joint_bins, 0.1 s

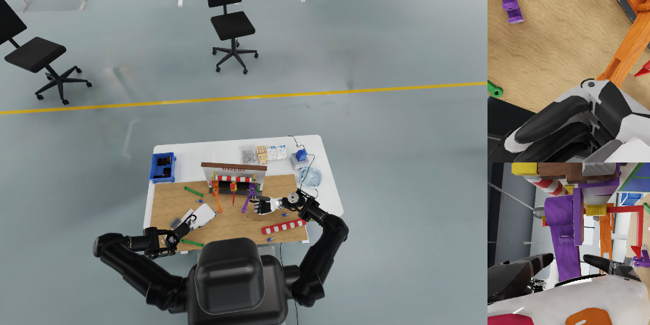R joints 66 -36 -9 69 61 8 -43, 404 -60 213, 29 94 19, 9 17 -98, 33, tips -25 117 189, -27 170 196, -32 130 140, -50 131 137, -69 135 136. L joints -65 51 22 -119 123 16 32, 313 133 183, 12 -20 -97, 59 -77 23, 23, tips 25 124 189, 26 169 194, 33 132 138, 50 134 137, 68 137 134. Camera 8 -25 1314, 49 -1 -87, -2 -100 0

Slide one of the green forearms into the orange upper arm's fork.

131 125 117 128 133 136 129 100 128 128 128 128 128 128 128 128 128 128 128 128 128 128 128 145 128 128 128 128 134 143 76 128 128 128 128 128 128 128 128 128 128 128 128 128 128 128
